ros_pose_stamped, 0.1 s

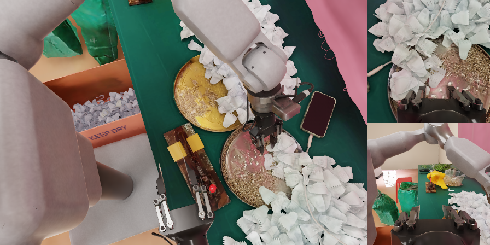R 268 -97 303, 6 97 -25, 100 -6 -1, 45. L 553 -102 44, 12 -50 -86, -97 -24 0, 37. Camera 268 -161 744, 10 30 -95, 95 -32 0
right_pose: {position: {x: 0.2685, y: -0.0970, z: 0.3027}, orientation: {x: -0.578, y: -0.542, z: -0.443, w: 0.420}}
right_gripper: {position: 0.0453}
left_pose: {position: {x: 0.5531, y: -0.1021, z: 0.0440}, orientation: {x: 0.758, y: -0.595, z: 0.210, w: 0.163}}
left_gripper: {position: 0.0371}

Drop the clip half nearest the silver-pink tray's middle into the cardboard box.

right_pose: {position: {x: 0.2685, y: -0.0970, z: 0.3027}, orientation: {x: -0.578, y: -0.542, z: -0.442, w: 0.420}}
right_gripper: {position: 0.0450}
left_pose: {position: {x: 0.5532, y: -0.1057, z: 0.0358}, orientation: {x: 0.758, y: -0.596, z: 0.208, w: 0.163}}
left_gripper: {position: 0.0364}
